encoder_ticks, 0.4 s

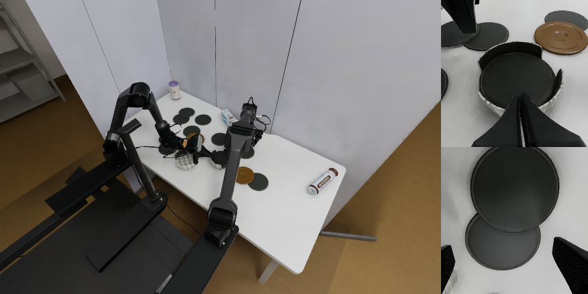R joints 18 134 -112 -2 67 -20, 453 -136 56, 2 1 -100, 64 -77 0, 99. L joints -46 119 -36 8 -51 1, 279 -31 48, 49 -71 -50, -82 -57 0, 0. Camera -265 -489 890, 54 39 -74, 59 -81 0
2248,3574,779,2023,2807,1825,99,1527,3405,1639,2139,1469,2065,0

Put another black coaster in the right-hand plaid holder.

2238,3597,740,2023,2815,1868,100,1527,3405,1639,2139,1469,2065,0
